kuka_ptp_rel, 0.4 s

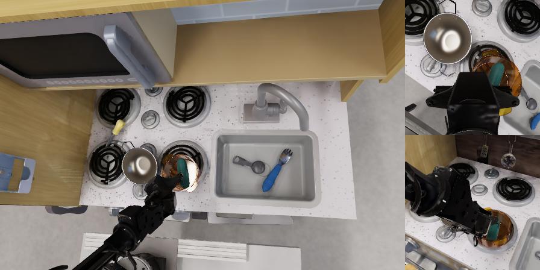R joints -25 -8 65 65 24 -121, 207 -39 125, 45 17 -87, 57 -81 14, 6. Camera 151 -249 767, 25 19 -95, 6 -98 -18

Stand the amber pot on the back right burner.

PTP_REL {A1 0.12, A2 -0.97, A3 0.17, A4 -1.90, A5 -0.53, A6 2.43}
GRIP(0.0)
